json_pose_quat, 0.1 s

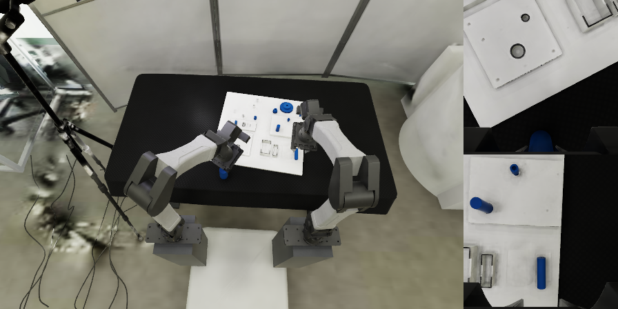R 310 -226 79, 34 -4 -94, -12 -99 0, 43. L 243 70 56, 26 -21 -94, -60 -80 1, 29. Camera -175 28 955, 47 2 -88, 2 -100 -1
{"right": {"position": [0.310, -0.226, 0.079], "rotation": [0.009, 0.983, -0.059, 0.172], "gripper": 0.043}, "left": {"position": [0.243, 0.070, 0.056], "rotation": [0.059, 0.936, -0.308, 0.161], "gripper": 0.029}}

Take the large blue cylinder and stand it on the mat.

{"left": {"position": [0.245, 0.073, 0.057], "rotation": [0.054, 0.935, -0.306, 0.169], "gripper": 0.000}}
